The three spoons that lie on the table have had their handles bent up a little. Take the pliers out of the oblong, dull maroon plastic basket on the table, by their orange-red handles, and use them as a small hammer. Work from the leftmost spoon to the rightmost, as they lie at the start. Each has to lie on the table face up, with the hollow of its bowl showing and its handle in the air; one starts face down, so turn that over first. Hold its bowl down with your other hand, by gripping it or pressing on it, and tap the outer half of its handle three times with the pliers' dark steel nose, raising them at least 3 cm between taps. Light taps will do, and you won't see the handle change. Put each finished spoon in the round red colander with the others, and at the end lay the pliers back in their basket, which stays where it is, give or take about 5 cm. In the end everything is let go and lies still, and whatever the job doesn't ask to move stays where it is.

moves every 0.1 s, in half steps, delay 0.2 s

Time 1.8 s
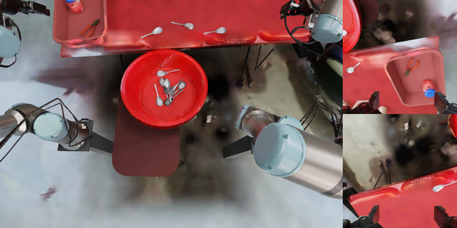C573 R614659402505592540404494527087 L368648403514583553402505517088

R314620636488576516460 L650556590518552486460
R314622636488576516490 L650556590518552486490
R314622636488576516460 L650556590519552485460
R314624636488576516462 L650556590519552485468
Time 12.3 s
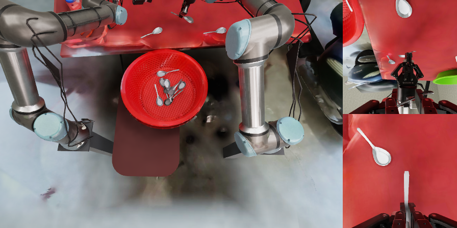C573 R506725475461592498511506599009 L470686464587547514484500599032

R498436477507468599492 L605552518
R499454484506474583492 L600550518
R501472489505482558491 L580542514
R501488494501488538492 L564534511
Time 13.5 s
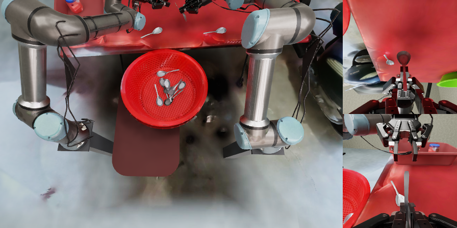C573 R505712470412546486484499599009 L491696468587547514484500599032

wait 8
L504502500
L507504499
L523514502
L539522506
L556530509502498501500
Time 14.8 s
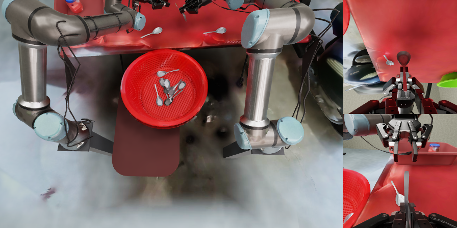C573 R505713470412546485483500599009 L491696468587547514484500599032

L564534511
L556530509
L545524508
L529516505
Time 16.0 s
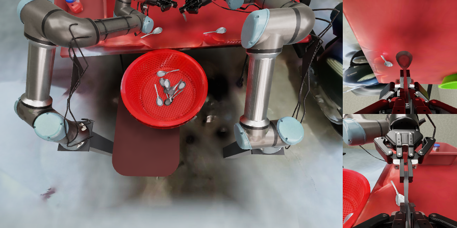C573 R505713470412546485483500599009 L501702470587547515483499599009

L502500501500500500492
R498500499500500500540
R498500499500500500540
R498500499500500500540
R500500500500500500540
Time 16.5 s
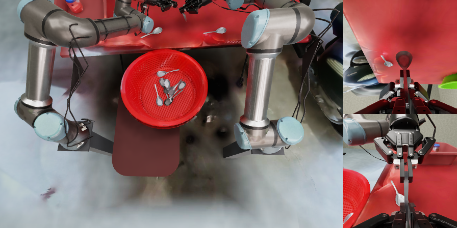C573 R505713470412546485483500599009 L501702470587547515483499599008

R511494501500500500540 L501502498498498499492
R522486504500500500536 L498502499496498500492
R547474507500500500521 L498502499483492498492
R570464512500500500517 L497502501472488498492
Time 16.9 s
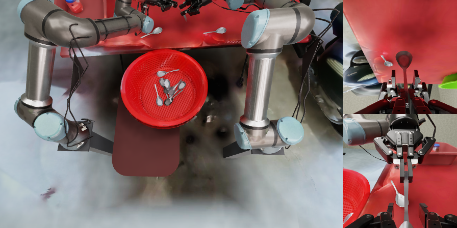C573 R506712470412546485484500599046 L501702470587547515483499599008

R584458514500502496513 L496502505449478495492
R595456515502504492500 L494500508429468495492
R590472512501506480500 L491500514405456494492
R584486510501510470500 L489500519385446493492
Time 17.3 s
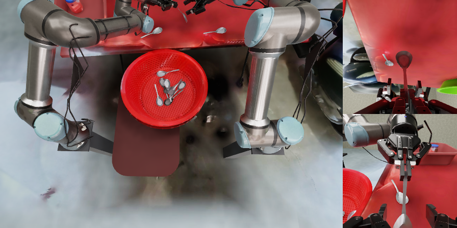C573 R513709471413547486484500599066 L501702470587547514479510597008

R583506507502514454500 L485500522370436493492
R582522504502518441500 L483500525360430495492
R589534505503522426500 L482502527355424496492
R596542504503526415500 L482502527353422500492
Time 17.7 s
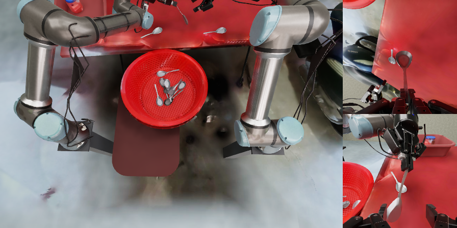C573 R523707473418556489487501599066 L500702472586551510461550577008

R594544503504528413500 L482502527352420502492
R594544503504528413500 L483502525354418503492
R584536505504524422500 L485504522355416505492
R573532504504522433500 L486508520356414508492
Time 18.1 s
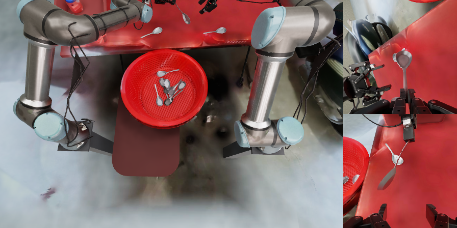C573 R534712473440580496497503600066 L498702475583555505445581519008

R556522503503516448500 L489528514357412511492
R540514504503512461500 L492546512358410513492
R525506503502508477500 L495582506364412514492
R513502502503504486500 L496612505370414515492
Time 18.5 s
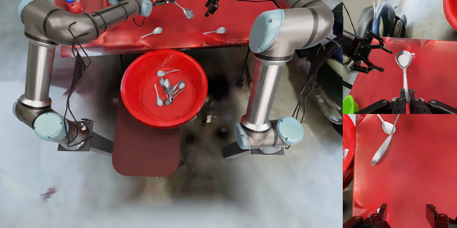C573 R543717473466594501507501600066 L497703478581559500448571451008

R506500501501502494500 L497638501388424515492
L497656501402432515492
L498652499428448512492
L497642501446462510492
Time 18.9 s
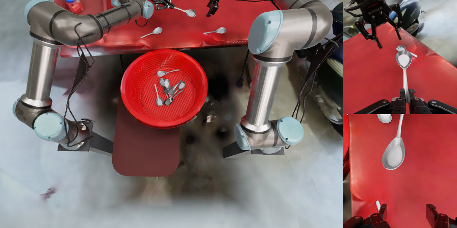C573 R546718473474596503510500600066 L496715478578563495471529409008

L497616501466476506492
L498594499480486504492
L498568499490492502492
L498548499496496500492
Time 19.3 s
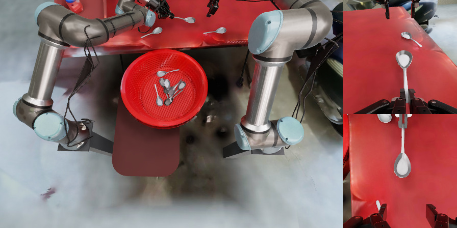C573 R546718473474596503510500599066 L496732478576564493488503401008

L498532499
L498522499
L498514499
L498508499
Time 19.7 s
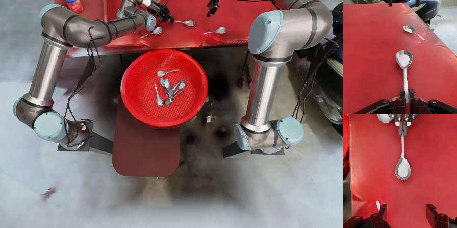C573 R546717473474596503510500600066 L496739478576564493490500400008

L498506499500500500522
L498504499500500500522
L498502499500500500522
L498502499500500500522
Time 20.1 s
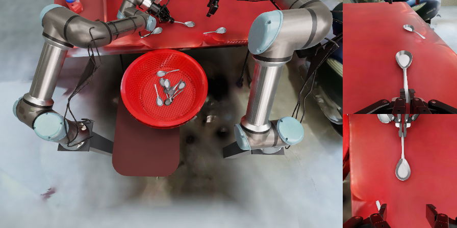C573 R546717473474596503510500600066 L496740478576564493490500400008

L498502499500500500518
hold
hold
hold
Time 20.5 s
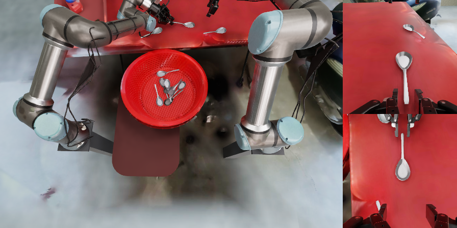C573 R546717473474596503510500600066 L496740478576564493490500400030

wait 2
L502496501
L502494501
L500480500
L497466501
L485438499504506502500
L472412498507512503500
L437390492518524509500
L407374486525536512500
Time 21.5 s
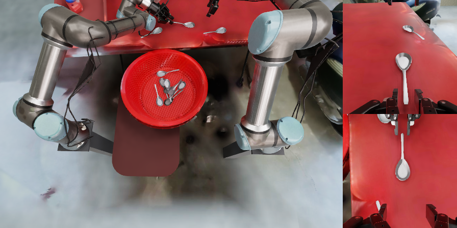C573 R546717473474596503510500600066 L495738478576565492490500401030

L363370480538550518540
L328370474547564523540
R491500500500498500500 L297388470554574526540
R485502499500496500500 L276404467559584531540
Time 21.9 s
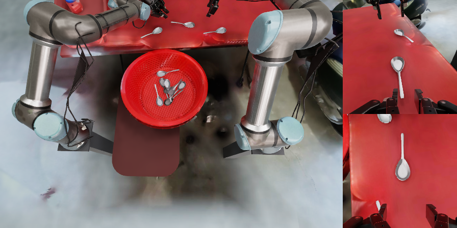C573 R546717473474596503510500600066 L485724477571569489476509403030

R461508497500490500500 L262432464562588532540
R439512493500484500500 L254452463564592533535
R406520488500476500500 L249470463564592533520
R378526485500470500500 L249482463564594533518
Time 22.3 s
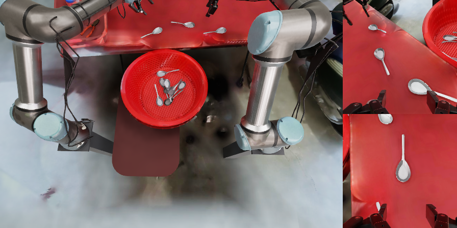C573 R544717473474596503508500600066 L459713474558580486445526421069

R351532481500464500500 L248490465564594533514
R332536479500458500500 L248494465564594533505
R318538476498454499500 L249496467566594534500
R310540475498452499500 L249496467566592534500
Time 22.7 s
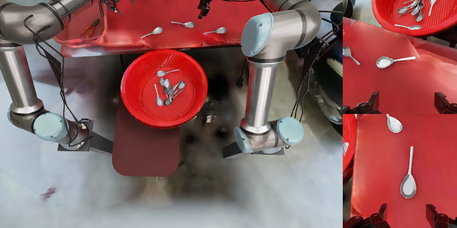C573 R531720472474596500497499600066 L429711470541591490416533457088

R306540475498452499500 L251496468566592534500
R304542474500452500500 L253494469566590534500
R308542474500452500500 L270498471562586532500
R310542475500452500500 L284500473559580531500
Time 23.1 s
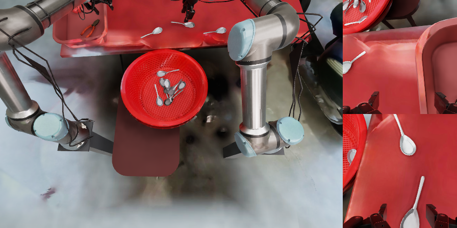C573 R511724469474597495480500598066 L403711466528596501404528496088

R325542475500456500500 L320522477548566525500
R340540476500460500500 L349542480541554522500
R372538480500468500500 L393576486528538516500
R397536483500474500500 L427602489519526511500
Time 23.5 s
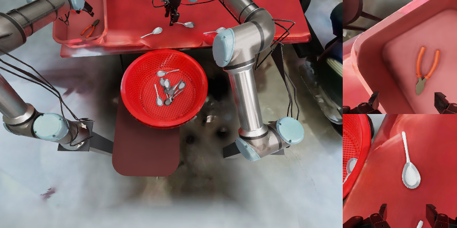C573 R486729466476597490459500591066 L373712463519596519408510538088

R430530488500482500500 L457608492512516508500
R455524492500488500500 L476612495506510505500
R474518494500494500500 L488588497503504504500
R487512496 L494564499
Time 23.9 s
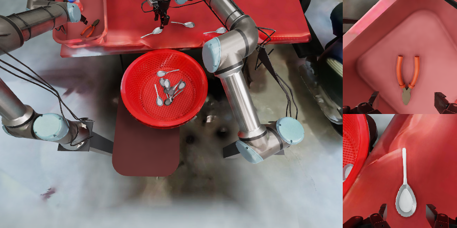C573 R474732465477597487449499586066 L363720462517595526413502550088

R493508497 L496540498
R496506498 L498522499
R496504498 L498512499
R498504499 L498506499
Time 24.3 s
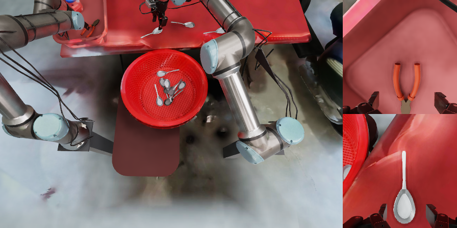C573 R471734464478597487447499585066 L362731461516595526414500551088

R498504499
R498504499
R498504499
R498504499
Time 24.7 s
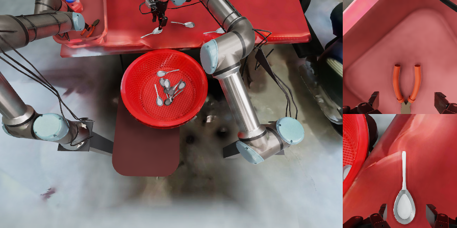C573 R471734464478597487447499585066 L362732461516595526414500551088

R498504499
R498504499
hold
hold
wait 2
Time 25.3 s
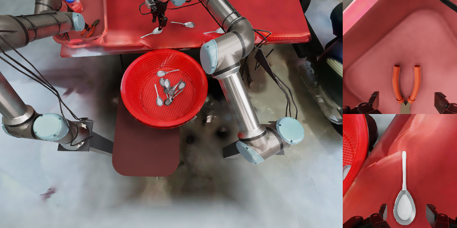C573 R470735464478597487447499585066 L362732461516595526414500551088

L501500503501502498490
L502504505501502498490
L502516510501502498490
L504530515
L505548518500502500495
L505562518
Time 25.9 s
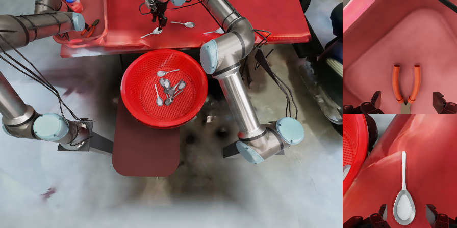C573 R470735464478597487447499585066 L362732461516595526414500552083

L504566515
L504566511
L503552508
L503538504
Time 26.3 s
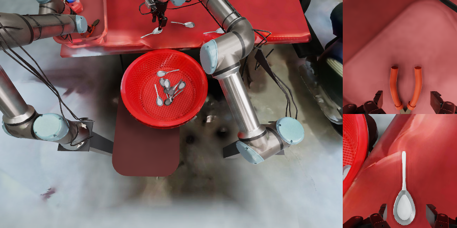C573 R470735464478597487447499585066 L362739463516595526415500552078

L502524501
L500514500
L500508500
L500506500
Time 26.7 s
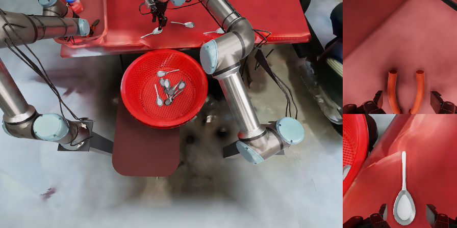C573 R470735464478597487447499585066 L362744464516595526415500552078

hold
hold
hold
hold
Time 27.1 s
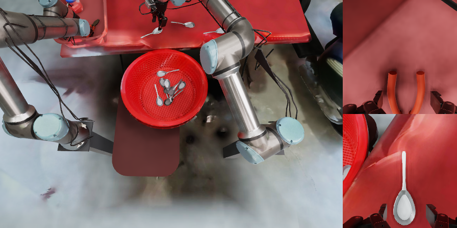C573 R470735464478597487447499585066 L362745464516595526415500552078

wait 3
L501500498500500500460
L500500500500500500460
L500500500500500500460
hold
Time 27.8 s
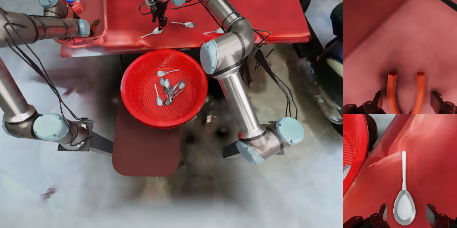C573 R470735464478597487447499585066 L362745464516595526415500552078

L500500500500500500460
L500498500500500500460
L500484500500500500460
L500470500500500500460
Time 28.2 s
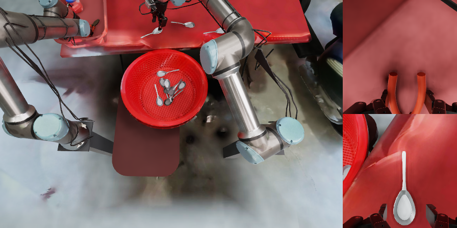C573 R470735464478597487447499585066 L362745464516595526415500552061

L500432500
L501392503
L501354503
L501326503
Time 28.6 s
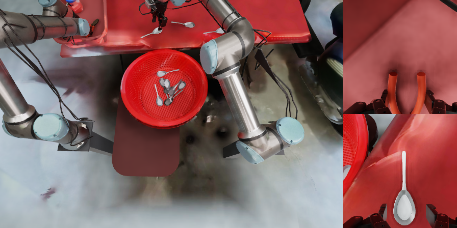C573 R470735464478597487447499585066 L362743464516595526415500552061

L510324498
L519328494
L546362482499506502490
L570394474498510504490
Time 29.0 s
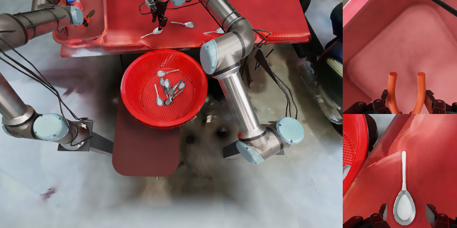C573 R470735464478597487447499585066 L363725464516595526415500553061

L611432458495520506490
L644458446493528510490
L677476433489538513490
L699486421486546515490
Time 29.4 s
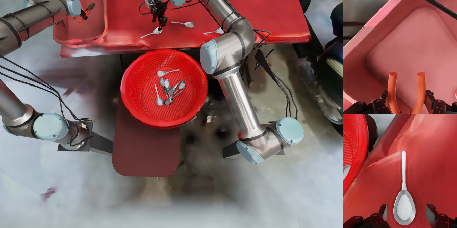C573 R470735464478597487447499585066 L370711461516596524417500556061

L712494416485554517490
L718496412482558518490
L707510418484556519490
L695522423485552517490
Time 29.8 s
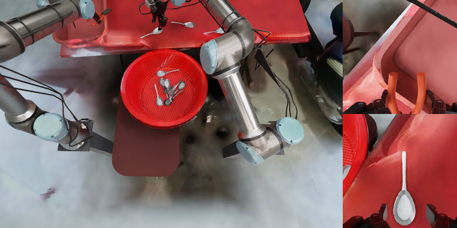C573 R470735464478597487447499585066 L393710452514598516429499570061

L663544435489544514490
L635564446489536513490
L596564462491526509490
L566562474495518506490
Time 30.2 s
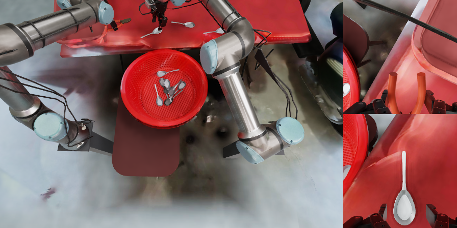C573 R470735464478597487447499585066 L417713443509599507446499584061

L538546485496510503490
L521530493499506502490
L511518496
L505508498
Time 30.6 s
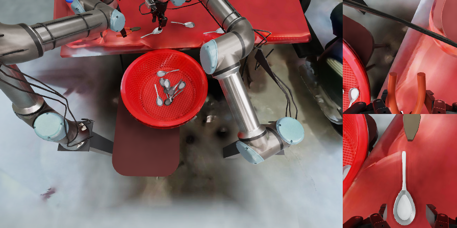C573 R470735464478597487447499585066 L426719439506600503453500588061

L503504499
hold
hold
hold
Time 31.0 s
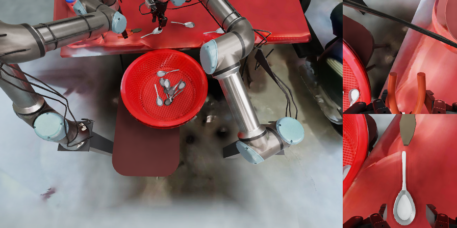C573 R470735464478597487447499585066 L427721439506600503454500589061

hold
R500504500
R500506500 L501500503
R502522501 L505500504
R502538501 L506500505
R502552501 L508498506
R503562499 L506498505
R503558499 L505500504
R503550499 L503502504
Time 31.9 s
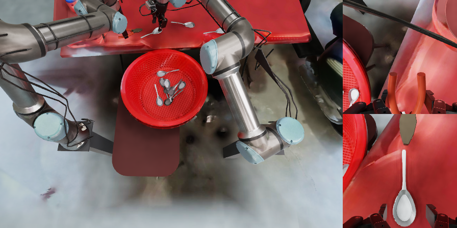C573 R470737464477597487447499585066 L427722439506600503454500589061

R503536499 L502512501
R503524499 L502520501
R502516501498500499460 L502526501
R502512501498500499460 L500534500
